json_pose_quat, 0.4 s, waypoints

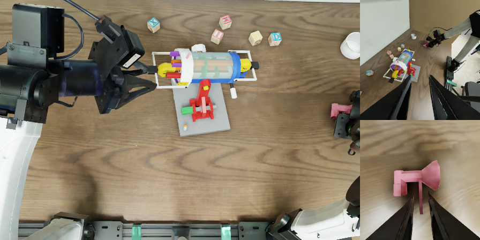R 316 -497 27, 45 -30 -84, -22 -95 22, 27. L 277 75 374, 26 -83 -49, -92 -37 15, 35. Camera 40 33 856, 32 -3 -95, 0 -100 4
{"right": {"position": [0.316, -0.497, 0.027], "rotation": [0.138, 0.956, -0.079, 0.247], "gripper": 0.027}, "left": {"position": [0.277, 0.075, 0.374], "rotation": [0.334, 0.737, -0.449, 0.380], "gripper": 0.035}}

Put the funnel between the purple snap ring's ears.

{"right": {"position": [0.317, -0.497, 0.026], "rotation": [0.136, 0.956, -0.078, 0.246], "gripper": 0.000}, "left": {"rotation": [0.339, 0.734, -0.449, 0.379], "gripper": 0.036}}
